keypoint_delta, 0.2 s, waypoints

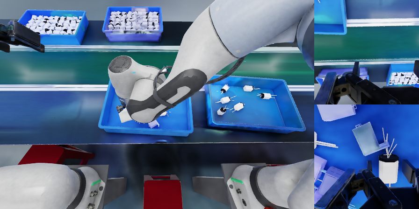R -102 637 282, -1 100 -1, -93 -1 -36, 53. L -351 269 305, -2 90 44, -100 -2 -2, 88. Camera 655, 2 89 46, 100 -2 0

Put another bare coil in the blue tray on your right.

R497498502497500499505501502 L500500500496500500505500500
